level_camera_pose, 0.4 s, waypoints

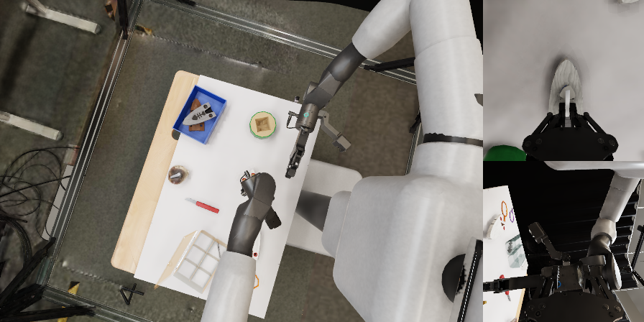R 135 684 6, -35 -11 -93, 1 -99 12, 35. L 35 876 -39, 0 100 0, -88 0 -47, 7. Camera 927, -1 100 6, 100 1 0
R534671252465489407501401512035 L509719240500600500412500453007

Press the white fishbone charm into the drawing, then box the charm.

R534671252465488407501401512036 L509719241500600500412500453000
